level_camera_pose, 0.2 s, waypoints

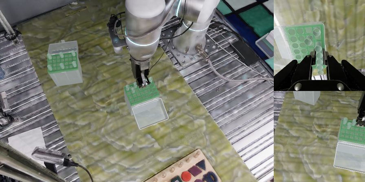R 30 854 449, 0 100 0, -29 0 96, 15. Camera 1008, 2 90 43, 100 -2 0
R507714362500600500471500596015

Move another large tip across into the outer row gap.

R508714362500600500470500595030
